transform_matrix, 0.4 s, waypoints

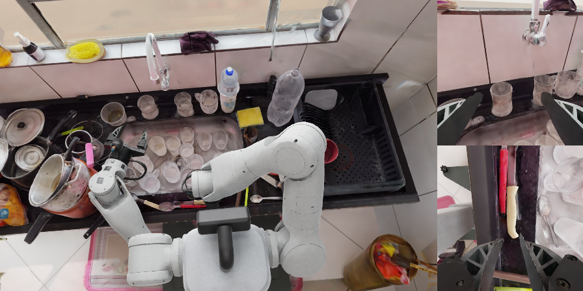R 198 30 73, 0 -1 -100, 100 -1 0, 28. L 463 296 195, 93 -27 -26, -28 -96 -1, 82. Camera -7 5 1182, 35 -1 -94, -8 -100 -1
right matrix: 0.014 1.000 -0.004 0.198 1.000 -0.014 -0.005 0.030 -0.005 -0.004 -1.000 0.073; gripper: 0.028
left matrix: 0.244 -0.280 0.929 0.463 -0.076 -0.960 -0.270 0.296 0.967 -0.005 -0.255 0.195; gripper: 0.082

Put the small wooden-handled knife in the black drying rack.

right matrix: 0.014 1.000 -0.003 0.197 1.000 -0.014 -0.005 0.031 -0.005 -0.003 -1.000 0.017
